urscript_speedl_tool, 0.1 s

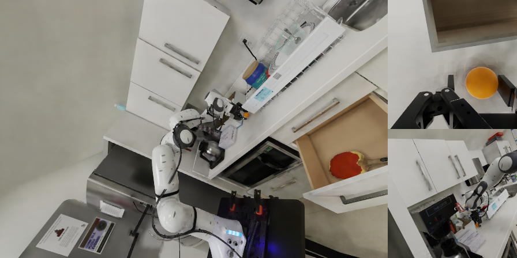R -87 488 1141, 0 99 14, 75 -9 66, 58. Camera 512, -30 16 94, 46 89 0

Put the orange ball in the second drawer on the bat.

speedl(in_tool([-0.005, 0.001, -0.002, -0.02, -0.01, 0.00]), a=5)
rq_move(140)
